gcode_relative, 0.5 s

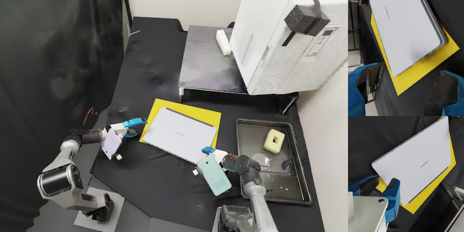R 250 -170 72, 43 38 -82, 59 56 57, 33. L 372 154 67, 45 -72 -54, -28 46 -84, 74. Camera -111 -40 969, 53 3 -85, 8 -100 1

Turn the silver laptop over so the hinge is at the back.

T1 G91 G1 X-27.1 Y28.5 Z-6.8 A3.3 B-1.4 C-5.4 S33.0
T2 G91 G1 X0.0 Y0.0 Z0.0 A0.0 B0.0 C0.0 S74.7
